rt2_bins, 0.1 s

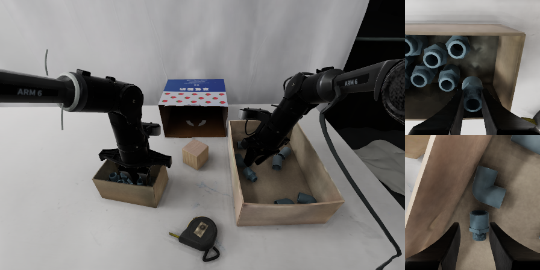R 369 -160 65, -3 37 -93, 46 -82 -34, 32. L 293 130 77, -5 1 -100, -14 -99 -1, 18. Camera -33 -29 482, 77 1 -63, 1 -100 -1

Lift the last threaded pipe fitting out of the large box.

0 128 129 121 128 128 128 176 128 128 122 128 128 127 255
